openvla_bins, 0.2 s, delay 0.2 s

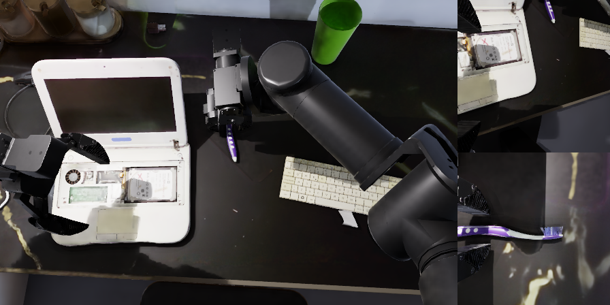R -1 -60 856, -1 19 98, 100 -5 2, 39. L -223 75 693, 53 39 76, -21 92 -32, 105. Camera 814, 0 -32 -95

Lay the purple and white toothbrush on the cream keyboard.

128 128 128 128 127 128 0 128 128 128 128 128 128 254
